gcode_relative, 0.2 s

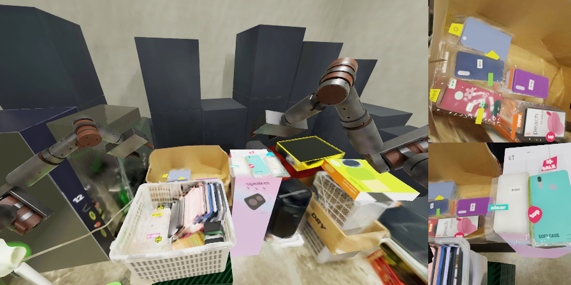R 668 -193 1162, 69 22 -69, 12 -98 -19, 72. L 769 351 1022, 60 -27 -75, 25 -83 50, 72. Base. Camera 147 -1 1416, 87 0 -49, 0 -100 0

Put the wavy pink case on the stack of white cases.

T1 G91 G1 X-0.6 Y1.7 Z-4.0 A0.2 B0.4 C-0.5 S72.0
